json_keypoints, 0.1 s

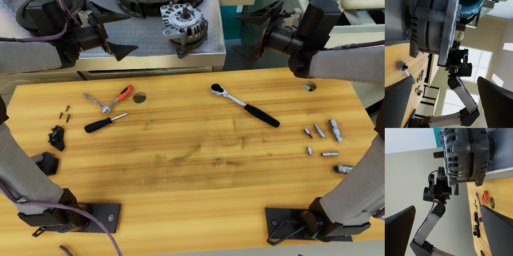R 506 -131 194, 63 76 -12, -12 -6 -99, 87. L 516 198 189, 59 -79 -15, 20 -5 98, 86. Camera 43 -16 541, 41 3 -91, 3 -100 -3
{"right": {"points": [430.2, -222.4, 208.7, 512.7, -127.8, 247.1, 499.9, -133.8, 141.4]}, "left": {"points": [445.7, 293.7, 207.9, 526.8, 196.1, 241.2, 506.1, 200.9, 137.7]}}

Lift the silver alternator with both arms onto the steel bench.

{"right": {"points": [432.8, -223.4, 188.0, 519.4, -129.8, 219.6, 501.7, -139.1, 114.5]}, "left": {"points": [444.7, 291.4, 224.0, 522.6, 192.7, 261.2, 508.4, 198.8, 156.6]}}
